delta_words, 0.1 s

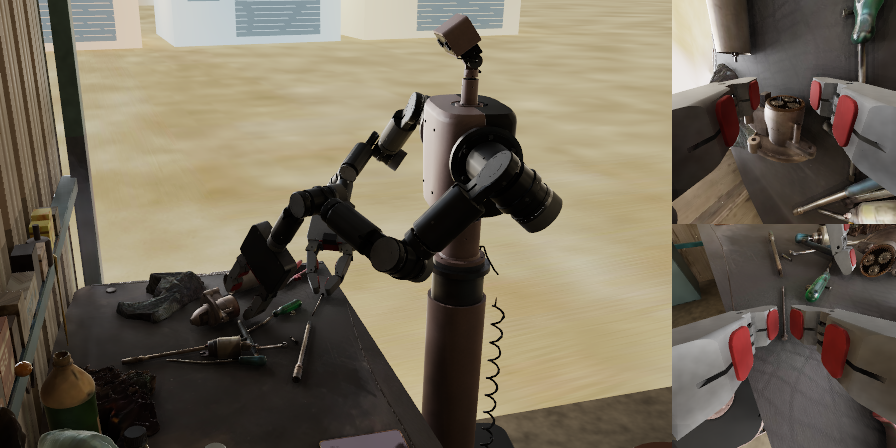R -40 831 1748, -18 55 -81, -98 0 21, 22. L -245 813 1644, -40 79 47, 52 62 -59, 72. Base. Camera 856, 0 34 94, 100 0 0

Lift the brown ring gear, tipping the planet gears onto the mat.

R up 18 away 3 tipaway 0 open 3 L right 0 open 1 B500500500
